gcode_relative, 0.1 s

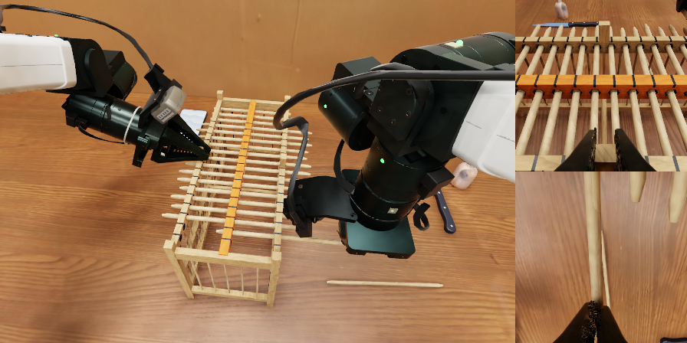R 215 -152 174, 6 -3 -100, 100 -3 6, 5. L 351 80 187, -4 -91 -42, -100 4 0, 12. Camera 23 -31 523, 66 3 -75, 7 -100 2

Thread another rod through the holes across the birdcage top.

T1 G91 G1 X-0.1 Y7.9 Z-0.1 A0.0 B0.0 C0.0 S0.0
T2 G91 G1 X0.0 Y0.0 Z0.0 A0.0 B0.0 C0.0 S0.0
